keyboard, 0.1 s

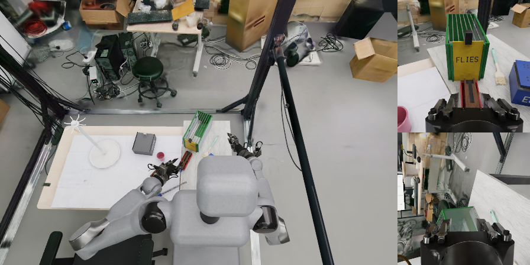R 174 1207 611, -35 45 82, 18 89 -41, 45. L -132 1267 473, 41 58 70, 87 -3 -49, 37. Camera 1365, -1 88 47, 100 1 0

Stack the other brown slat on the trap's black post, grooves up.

R> x1 L> a12 f1 s1 e1 x1
